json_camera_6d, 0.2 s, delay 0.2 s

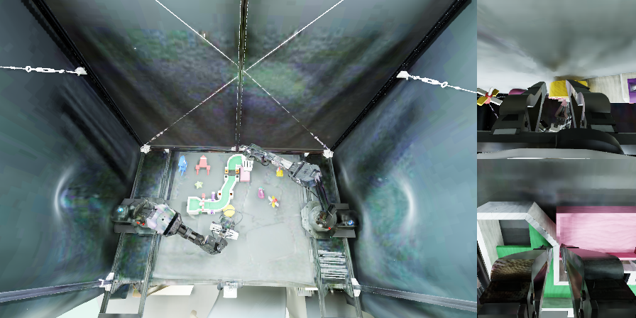R 29 38 1304, -15 42 90, -1 91 -42, 6. L -51 336 1171, 27 -43 86, -94 -32 14, 25. Camera 1226, 2 -45 -90
{"right": {"position": [0.029, 0.038, 1.304], "rotation": [0.989, 0.071, 0.130, -0.009, 0.907, -0.422], "gripper": 0.006}, "left": {"position": [-0.051, 0.336, 1.171], "rotation": [-0.219, 0.843, 0.492, -0.936, -0.323, 0.137], "gripper": 0.025}}

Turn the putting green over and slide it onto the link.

{"right": {"position": [0.029, 0.038, 1.297], "rotation": [0.988, 0.060, 0.139, 0.003, 0.910, -0.415], "gripper": 0.000}, "left": {"position": [-0.052, 0.335, 1.172], "rotation": [-0.219, 0.842, 0.493, -0.937, -0.322, 0.134], "gripper": 0.026}}
